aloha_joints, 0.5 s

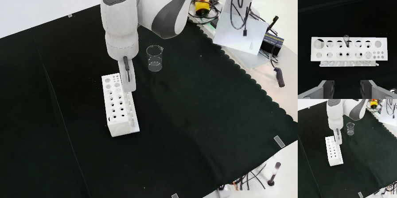R joints 11 28 8 -105 -9 134 84, 623 193 200, 4 -4 -100, -26 -97 3, 35. Camera 762 692 756, -23 -55 -80, -89 45 -5
[0.188, 0.486, 0.135, -1.830, -0.161, 2.334, 1.461, 0.45]

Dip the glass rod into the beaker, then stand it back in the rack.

[0.181, 0.431, 0.151, -1.902, -0.138, 2.358, 1.457, 0.47]
